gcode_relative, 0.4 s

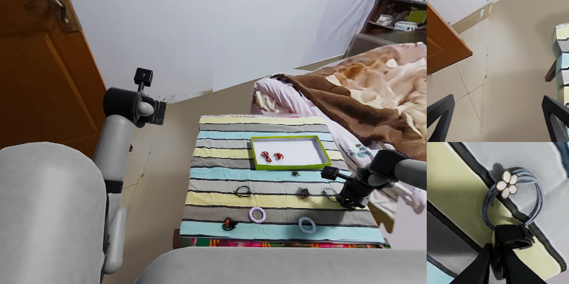R 406 -382 17, 0 1 -100, 77 -64 -1, 14. L 596 274 244, 75 12 -65, -2 -98 -21, 89. Base. Camera 66 59 659, 69 0 -72, 1 -100 1

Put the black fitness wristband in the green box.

T1 G91 G1 X-0.4 Y1.9 Z4.3 A0.1 B0.1 C0.1 S9.7
